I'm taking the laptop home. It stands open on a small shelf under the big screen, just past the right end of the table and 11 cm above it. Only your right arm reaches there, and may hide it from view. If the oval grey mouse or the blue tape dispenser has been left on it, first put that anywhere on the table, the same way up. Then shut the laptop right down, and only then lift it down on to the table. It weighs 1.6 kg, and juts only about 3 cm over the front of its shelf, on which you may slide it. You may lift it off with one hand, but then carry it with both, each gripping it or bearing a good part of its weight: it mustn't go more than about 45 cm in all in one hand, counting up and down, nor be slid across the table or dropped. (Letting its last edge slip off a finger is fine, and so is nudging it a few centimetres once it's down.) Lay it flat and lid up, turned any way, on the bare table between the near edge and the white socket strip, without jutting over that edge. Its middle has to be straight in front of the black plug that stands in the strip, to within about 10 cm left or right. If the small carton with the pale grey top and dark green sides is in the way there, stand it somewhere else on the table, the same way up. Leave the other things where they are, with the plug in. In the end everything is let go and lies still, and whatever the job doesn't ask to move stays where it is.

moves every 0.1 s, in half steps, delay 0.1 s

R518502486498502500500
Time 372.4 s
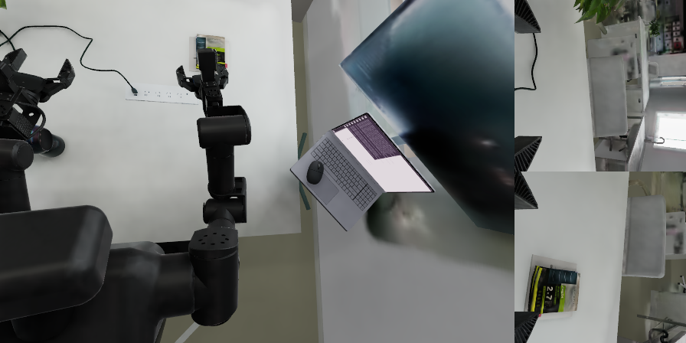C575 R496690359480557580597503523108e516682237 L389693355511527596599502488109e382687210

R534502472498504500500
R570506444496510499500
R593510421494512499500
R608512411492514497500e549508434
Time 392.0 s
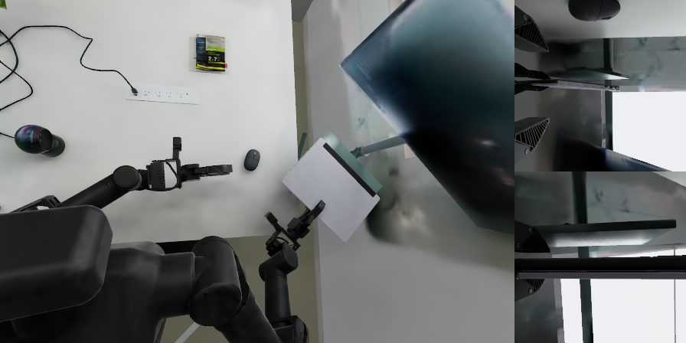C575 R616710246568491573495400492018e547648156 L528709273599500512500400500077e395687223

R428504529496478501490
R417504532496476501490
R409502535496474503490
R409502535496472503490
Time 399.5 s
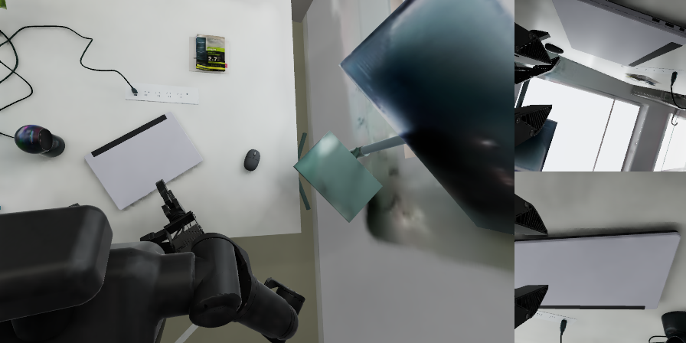C575 R466730259461565565465424555062e554655169 L414710240570507571483405526049e325632184

R506456467498500502511 L496506501
R504482468496498501506e522474503 L496504501
R506504472492498499500e515486506
R503516476490500497500
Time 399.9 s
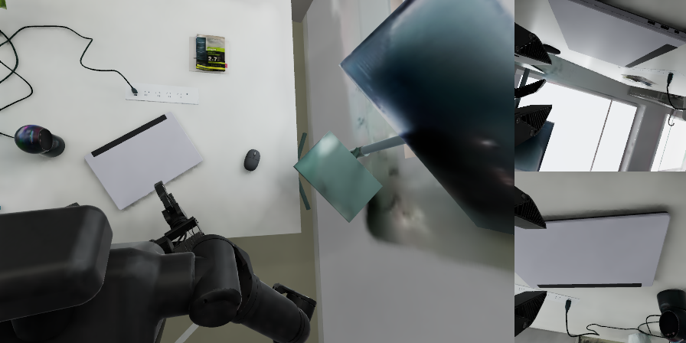C575 R467718257459561568467421551074e558649168 L413711240569508572483405526049e325632184

R503522476490500497500
R501522476492500499500
R503522476492500499500
R503526476490500497500
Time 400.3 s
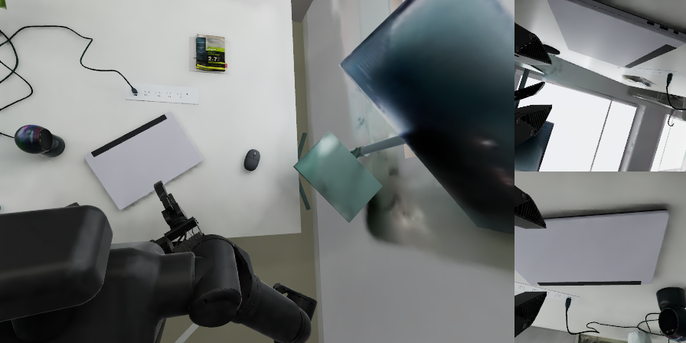C575 R466718257459561568467421552074e559648168 L413711240569508572484405526049e325632184

R502516484492498497500
R501508492
R501504496
hold
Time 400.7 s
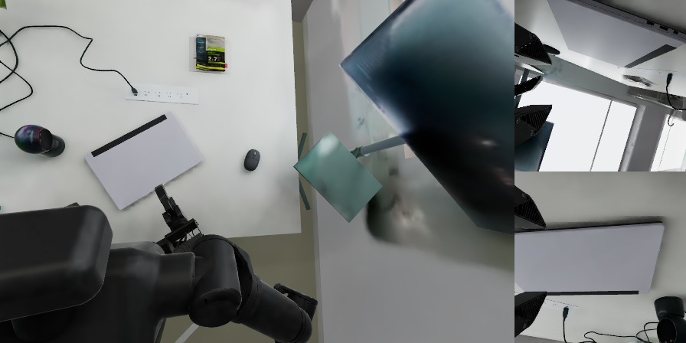C575 R467720254459564565466423554074e559648168 L413711240569508572484405526049e325632184

hold
hold
hold
hold
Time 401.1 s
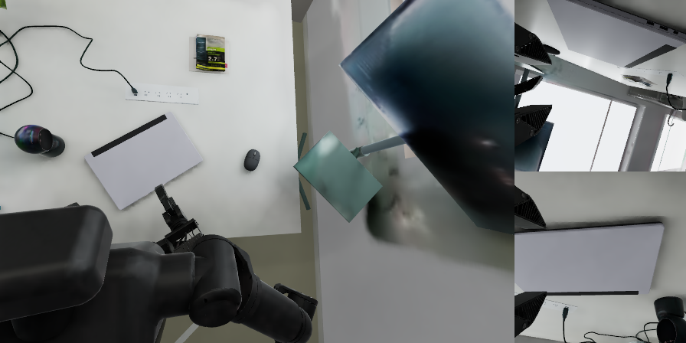C575 R467720254459564565466423555074e559648168 L413711240569508572484405526049e325632184

hold
hold
hold
hold
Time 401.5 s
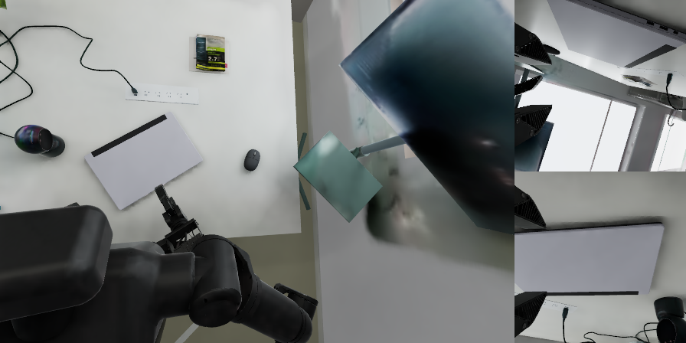C575 R467720254459564565466423555074e559648169 L413711240569508572484405526049e325632184

hold
hold
hold
hold
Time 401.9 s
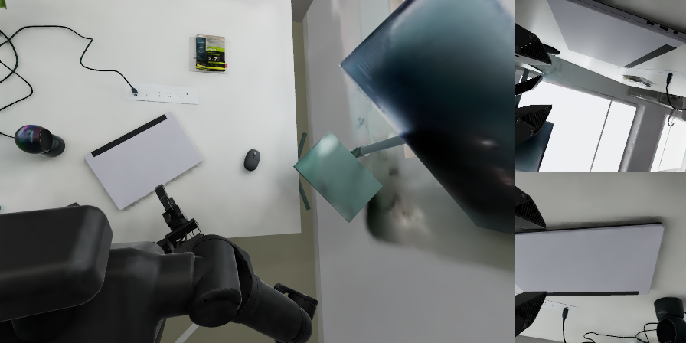C575 R467720254459564565466424555074e559648169 L413711240569508572484405526049e325632184

done
